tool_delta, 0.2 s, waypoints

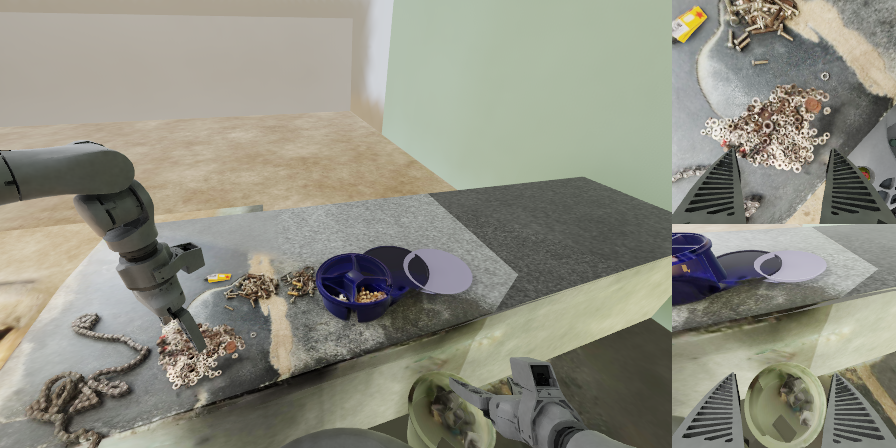R 323 627 312, 0 71 71, 100 0 0, 119. L -349 546 381, 0 100 0, 85 1 -53, 119. Base. Camera 637, 0 55 84, 100 0 0

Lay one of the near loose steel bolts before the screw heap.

R500500500500500500500 L500500500 B504499500
